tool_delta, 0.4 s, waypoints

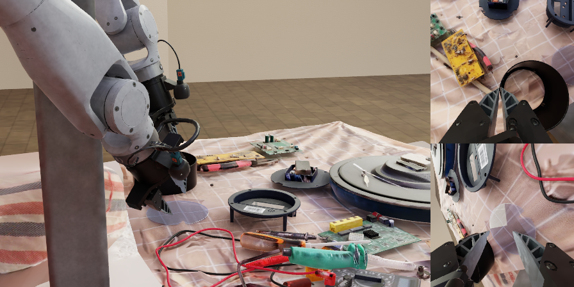R -67 404 1005, 33 80 49, -46 59 -66, 44. L -85 384 1204, 34 94 -3, -23 5 -97, 3. Camera 431, 0 29 96, 100 0 0

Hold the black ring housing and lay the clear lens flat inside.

R494535472497500501502 L500500500500500500497
